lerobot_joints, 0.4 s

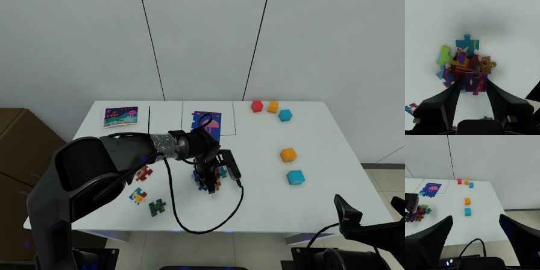R joints -4 -3 -28 -5 63 -2, 106 -334 251, 84 -15 -51, -10 -99 13, 100. L joints -50 122 -82 2 55 22, 257 -3 31, -1 2 -100, -97 -26 1, 52. Camera 9 0 617, 60 1 -80, 0 -100 -1
{"right_j1.pos": -4.2, "right_j2.pos": -2.6, "right_j3.pos": -27.8, "right_j4.pos": -5.3, "right_j5.pos": 63.3, "right_j6.pos": -2.4, "right_grip.pos": 100, "left_j1.pos": -49.8, "left_j2.pos": 122.0, "left_j3.pos": -82.3, "left_j4.pos": 2.1, "left_j5.pos": 55.0, "left_j6.pos": 22.5, "left_grip.pos": 53}

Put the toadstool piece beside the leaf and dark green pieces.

{"right_j1.pos": -4.2, "right_j2.pos": -2.6, "right_j3.pos": -27.8, "right_j4.pos": -5.3, "right_j5.pos": 63.3, "right_j6.pos": -2.4, "right_grip.pos": 100, "left_j1.pos": -43.0, "left_j2.pos": 111.7, "left_j3.pos": -67.1, "left_j4.pos": 1.8, "left_j5.pos": 48.7, "left_j6.pos": 32.1, "left_grip.pos": 48}
